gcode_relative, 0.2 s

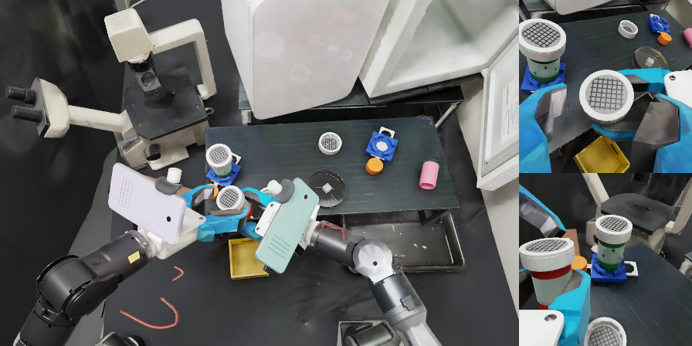R 281 -7 223, 54 74 -40, 83 -55 11, 44. L 277 15 265, 55 -62 -55, -55 -77 32, 72. Camera 57 -44 910, 40 -2 -92, -5 -100 0

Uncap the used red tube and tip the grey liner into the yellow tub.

T1 G91 G1 X0.0 Y0.0 Z0.0 A0.0 B0.0 C0.0 S0.0
T2 G91 G1 X2.8 Y-3.9 Z-1.8 A-0.1 B-0.1 C0.0 S68.8
